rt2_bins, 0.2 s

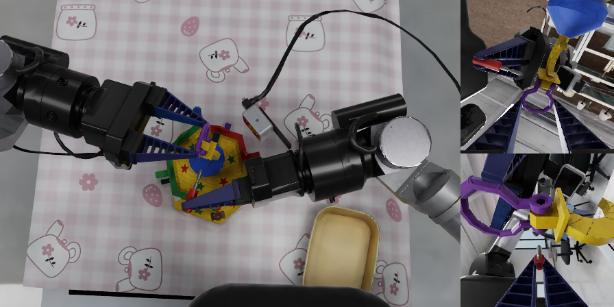R 244 73 265, -22 97 -2, 2 -1 -100, 12. L 326 65 297, -29 -96 2, 90 -28 -33, 47. Camera 162 15 968, 21 1 -98, 3 -100 0

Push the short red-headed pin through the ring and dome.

0 130 130 128 129 130 128 255 128 128 128 128 128 128 243
